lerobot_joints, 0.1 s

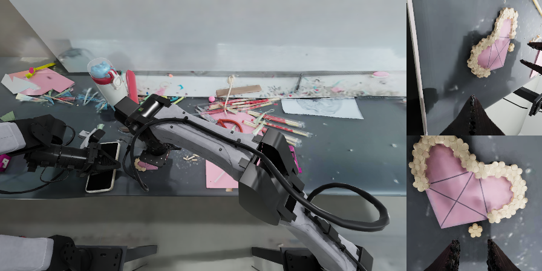R joints 57 146 135 -70 -2 -17, 282 140 37, 5 15 -99, 96 -27 1, 24. L joints 18 96 48 -50 44 9, 251 268 48, 11 -69 -71, 15 -70 70, 0. Camera 57 -4 562, 51 1 -86, 1 -100 -1
{"right_j1.pos": 57.3, "right_j2.pos": 146.4, "right_j3.pos": 135.5, "right_j4.pos": -69.5, "right_j5.pos": -2.1, "right_j6.pos": -17.5, "right_grip.pos": 26, "left_j1.pos": 18.1, "left_j2.pos": 95.6, "left_j3.pos": 47.7, "left_j4.pos": -49.7, "left_j5.pos": 43.7, "left_j6.pos": 9.1, "left_grip.pos": 0}

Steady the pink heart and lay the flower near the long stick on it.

{"right_j1.pos": 57.3, "right_j2.pos": 146.4, "right_j3.pos": 135.5, "right_j4.pos": -69.5, "right_j5.pos": -2.3, "right_j6.pos": -17.5, "right_grip.pos": 27, "left_j1.pos": 18.1, "left_j2.pos": 95.6, "left_j3.pos": 47.7, "left_j4.pos": -49.7, "left_j5.pos": 43.7, "left_j6.pos": 9.1, "left_grip.pos": 0}
